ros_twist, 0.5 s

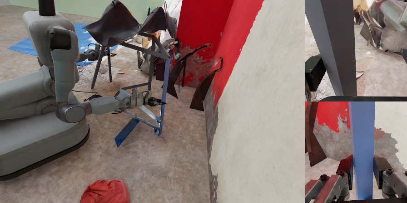R 516 -437 308, 88 -47 -10, -45 -88 17, 26. L 562 456 339, 88 39 -26, 40 -91 0, 94. Camera -152 -1059 1014, 52 59 -62, 79 -61 9

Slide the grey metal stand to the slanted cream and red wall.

right_twist: {linear: {x: -0.001, y: -0.023, z: 0.000}, angular: {x: 0.00, y: 0.00, z: -0.02}}
right_gripper: {position: 0.000}
left_twist: {linear: {x: 0.014, y: -0.025, z: 0.000}, angular: {x: -0.01, y: 0.00, z: -0.03}}
left_gripper: {position: 0.092}
